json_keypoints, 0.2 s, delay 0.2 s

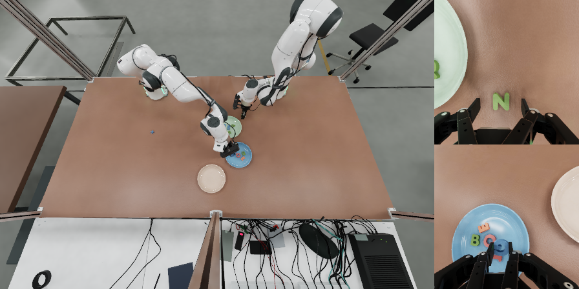R 582 123 73, 26 35 -90, 43 -88 -22, 29. L 224 232 14, 0 0 -100, -97 24 0, 75. Camera 854 30 1051, -33 -1 -94, 0 100 -1
{"right": {"points": [550.9, 80.8, 180.7, 571.5, 144.4, 78.0, 592.5, 101.0, 67.3]}, "left": {"points": [223.7, 231.2, 133.5, 177.6, 242.9, 13.6, 269.5, 220.4, 13.4]}}

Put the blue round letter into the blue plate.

{"right": {"points": [547.9, 91.0, 147.7, 576.8, 137.9, 40.6, 585.1, 120.1, 36.9]}, "left": {"points": [222.5, 232.2, 133.7, 176.5, 244.2, 13.8, 268.1, 221.5, 13.5]}}
